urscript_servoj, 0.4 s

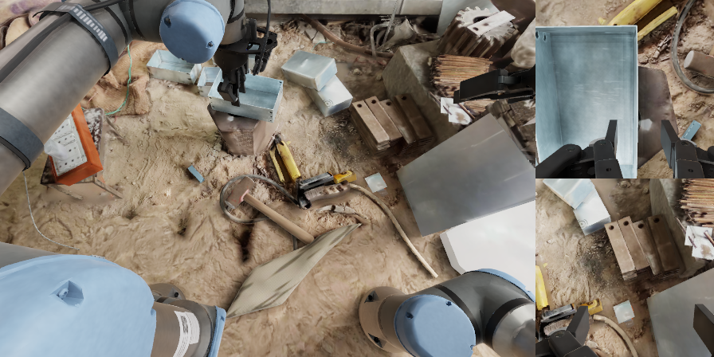R joints -72 -53 -113 -76 82 15, 372 -358 419, 48 2 -88, 1 -100 -1, 87. L joints -99 -98 -91 -81 90 96, 515 88 267, 0 0 -100, -96 27 0, 40. Camera 71 -2 761, 40 2 -92, 1 -100 -2
servoj([-1.2495, -0.9257, -1.9690, -1.3268, 1.4374, 0.2684]) # right
rq_move(1) # right
servoj([-1.7288, -1.7021, -1.5892, -1.4197, 1.5682, 1.6685]) # left
rq_move(139) # left

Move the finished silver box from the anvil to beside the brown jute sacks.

servoj([-1.7301, -1.7281, -1.6832, -1.3030, 1.5680, 1.6675]) # left
